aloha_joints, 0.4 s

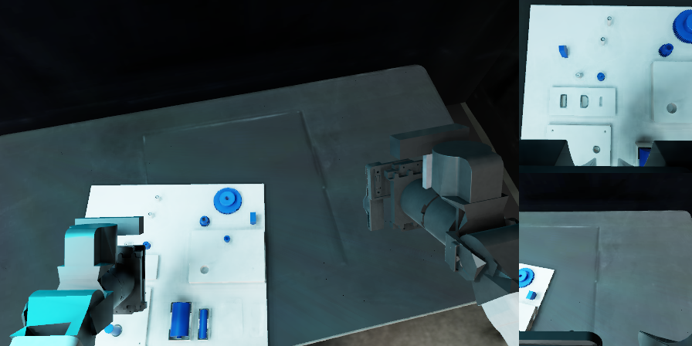R joints -1 73 70 -41 -1 0, 335 -253 218, 72 0 -69, -1 -100 -1, 73. L joints -12 85 63 -42 -1 -1, 304 189 102, 42 -8 -91, -19 -98 0, 23. Camera 145 9 794, 44 -11 -89, -22 -98 1
[-0.210, 1.485, 1.094, -0.741, -0.014, -0.011, 0.32, -0.016, 1.267, 1.229, -0.721, -0.011, 0.001, 0.99]

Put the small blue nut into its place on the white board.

[-0.340, 1.638, 1.253, -0.777, -0.027, -0.040, 0.33, -0.016, 1.267, 1.229, -0.721, -0.011, 0.001, 0.99]
